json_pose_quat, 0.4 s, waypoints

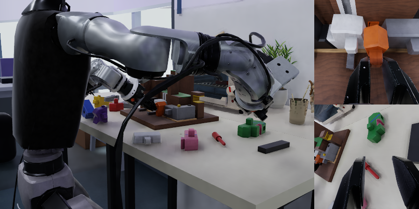R 306 -301 107, 72 56 -41, 24 -75 -62, 32. L 298 67 44, 80 -6 -60, -8 -100 -1, 14. Camera -232 -733 236, 55 81 -19, 83 -56 0
{"right": {"position": [0.306, -0.301, 0.107], "rotation": [0.352, -0.839, 0.033, -0.414], "gripper": 0.032}, "left": {"position": [0.298, 0.067, 0.044], "rotation": [0.014, 0.893, -0.037, 0.448], "gripper": 0.014}}

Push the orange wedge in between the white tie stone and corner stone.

{"right": {"position": [0.305, -0.301, 0.106], "gripper": 0.033}, "left": {"position": [0.310, 0.067, 0.044], "rotation": [0.017, 0.893, -0.036, 0.449], "gripper": 0.000}}
